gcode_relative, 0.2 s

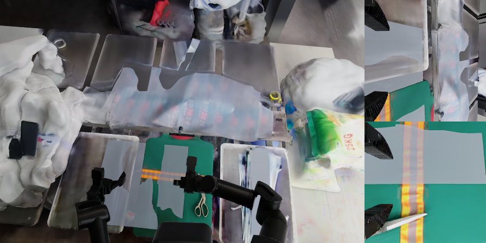R 405 -32 50, 22 8 -97, -12 -99 -11, 84. L 470 342 127, 77 -20 -60, -22 -97 3, 105. Camera 39 8 1425, 48 -2 -88, -3 -100 1

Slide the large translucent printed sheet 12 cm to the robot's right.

T1 G91 G1 X-15.8 Y-8.8 Z36.8 A0.1 B-0.2 C-0.1 S105.2
